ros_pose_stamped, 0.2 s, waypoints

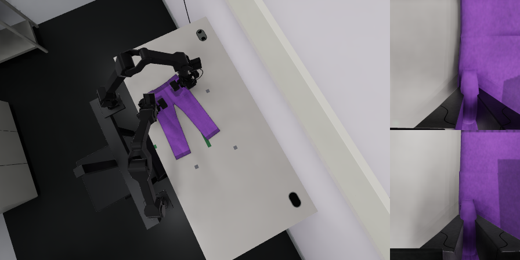R 184 213 22, -7 46 -88, 99 13 -2, 12. L 447 261 19, -2 -8 -100, -99 -12 3, 12. Camera 319 -130 879, 5 11 -99, 89 -46 0
right_pose: {position: {x: 0.1838, y: 0.2135, z: 0.0217}, orientation: {x: -0.643, y: -0.727, z: -0.153, w: 0.185}}
right_gripper: {position: 0.0116}
left_pose: {position: {x: 0.4474, y: 0.2612, z: 0.0190}, orientation: {x: 0.747, y: -0.663, z: 0.020, w: 0.038}}
left_gripper: {position: 0.0117}

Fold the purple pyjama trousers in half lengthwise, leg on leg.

right_pose: {position: {x: 0.1839, y: 0.2244, z: 0.0221}, orientation: {x: -0.644, y: -0.727, z: -0.152, w: 0.184}}
right_gripper: {position: 0.0000}
left_pose: {position: {x: 0.4460, y: 0.2719, z: 0.0186}, orientation: {x: 0.747, y: -0.664, z: 0.020, w: 0.044}}
left_gripper: {position: 0.0000}
